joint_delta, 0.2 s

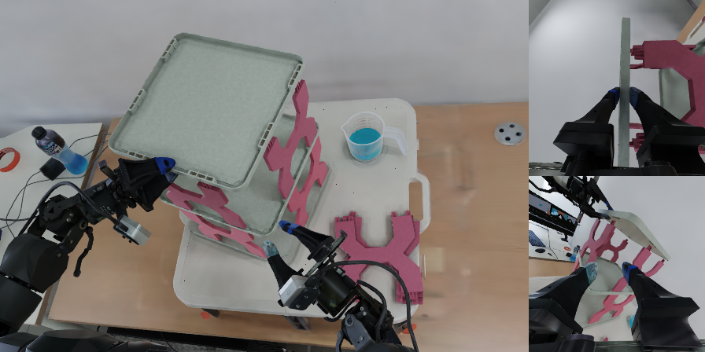R joints -12 33 -26 103 -13 2 36, 254 -15 294, 60 76 26, 56 -63 55, 38. L joints -18 -72 25 96 19 7 -46, 329 143 384, 51 -86 -1, 1 2 -100, 14. Camera -3 -203 993, 44 27 -86, 14 -96 -23

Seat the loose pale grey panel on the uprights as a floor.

R500500500500500500500501 L505499500501502505501486
